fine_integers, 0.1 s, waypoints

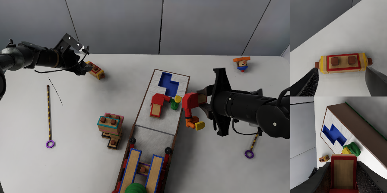R 298 -149 196, 64 36 -68, -69 -12 -71, 31. L 538 250 83, 56 -43 -71, -63 -78 -2, 62. Camera -35 5 665, 58 1 -81, 1 -100 0
29763,-14898,19634,-18795,14198,-4062,3069,53764,24999,8280,25475,-9048,10595,6238

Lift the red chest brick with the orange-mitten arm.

29698,-14914,19510,-18831,14293,-4122,1720,53754,24790,8467,25355,-9026,10777,6264
